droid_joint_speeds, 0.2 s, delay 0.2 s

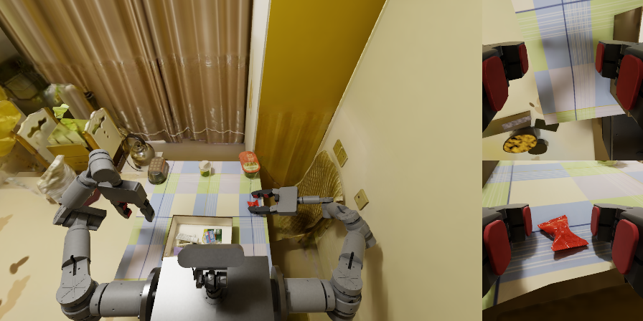R joints -29 55 139 36 26 69 -137, 579 -177 498, 22 88 -42, 97 -24 -1, 95. L joints -165 -61 134 -99 -80 130 -51, 400 429 668, -1 0 -100, -20 -98 0, 106. Camera -122 -49 1695, 66 -4 -75, -2 -100 3

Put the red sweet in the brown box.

[0.00, 0.00, 0.00, 0.01, 0.01, -0.01, 0.00, 0.35, 0.00, 0.00, 0.00, 0.00, 0.00, 0.00, 0.00, 0.00]
